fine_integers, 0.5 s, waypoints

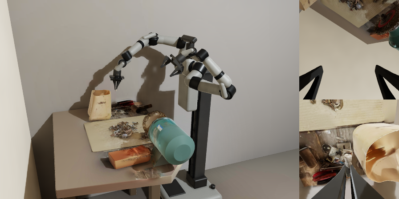R 521 -106 225, 14 5 -99, 98 -14 13, 7. L 279 255 419, 79 -1 -61, -32 84 -44, 89. Camera 918 1698 806, -32 -88 -34, -94 34 0
52105,-10589,22484,23195,20233,2189,701,27934,25482,41907,-6292,21586,-3261,8939

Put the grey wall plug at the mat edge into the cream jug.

59836,-12200,23469,18859,23520,3025,0,27934,25482,41907,-6292,21586,-3261,8939
